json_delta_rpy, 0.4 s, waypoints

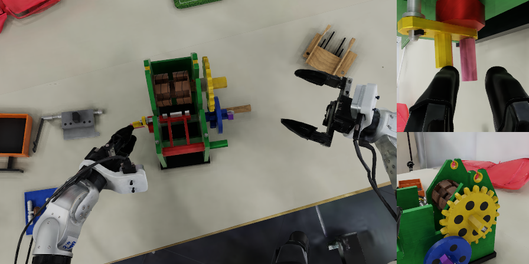R 317 -174 207, 55 83 11, 83 -55 -1, 81. L 366 105 72, 63 -65 -43, -49 9 -87, 15. Camera 149 32 835, 24 -7 -97, -27 -96 0

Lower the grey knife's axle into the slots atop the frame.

{"right": {"position": {"x": 0.0, "y": 0.0, "z": 0.1}, "grip": 0.99}, "left": {"position": {"x": -3.7, "y": 35.4, "z": 8.0}, "rotation": {"roll": -9.2, "pitch": 0.9, "yaw": 10.8}, "grip": 0.61}}
